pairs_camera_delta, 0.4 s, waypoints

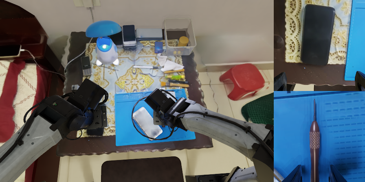R 112 106 730, 0 15 99, 100 1 0, 33. L -161 98 614, -3 18 98, 99 -10 5, 81. Camera 731, 0 -41 -91

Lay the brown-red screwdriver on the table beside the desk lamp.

R: position x=+0 y=+6 z=+9 rotation rx=-0.4 ry=+0.4 rz=-0.2 grip=-1 | L: position x=+0 y=+0 z=+0 grip=+1
